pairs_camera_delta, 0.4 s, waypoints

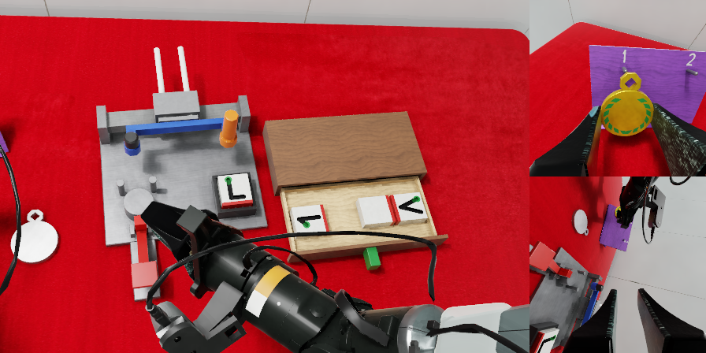R -105 47 565, -81 -42 41, -17 -50 -85, 24. L -443 -13 660, -45 -50 74, 88 -37 29, 55. Camera 690, 13 -48 -87

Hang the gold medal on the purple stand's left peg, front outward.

R: position x=+0 y=+0 z=+0 rotation rx=+0.1 ry=+0.0 rz=-0.2 grip=+1 | L: position x=-5 y=-6 z=+2 rotation rx=+0.9 ry=-1.2 rz=+0.3 grip=-14
